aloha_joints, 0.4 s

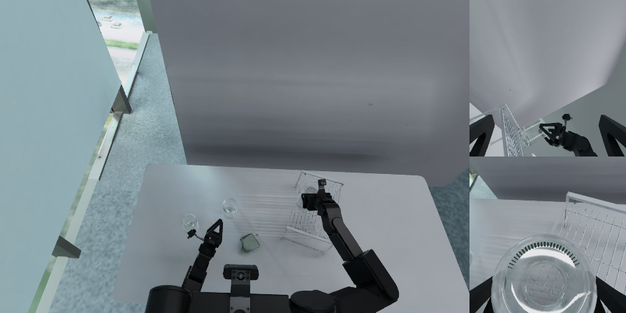R joints -30 52 31 -103 -63 -23 51, 513 -313 289, 72 20 -67, 15 -98 -14, 73. L joints -11 -7 -16 104 81 -23 -3, 372 86 282, 83 -39 39, -46 -8 89, 98. Camera -83 21 1432, 57 1 -82, 4 -100 1
[-0.185, -0.131, -0.275, 1.812, 1.414, -0.400, -0.051, 0.98, -0.515, 0.901, 0.540, -1.799, -1.092, -0.401, 0.895, 0.73]

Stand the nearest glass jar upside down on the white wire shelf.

[-0.185, -0.131, -0.275, 1.812, 1.414, -0.400, -0.051, 1.00, -0.500, 0.939, 0.573, -1.703, -1.034, -0.312, 0.814, 0.45]
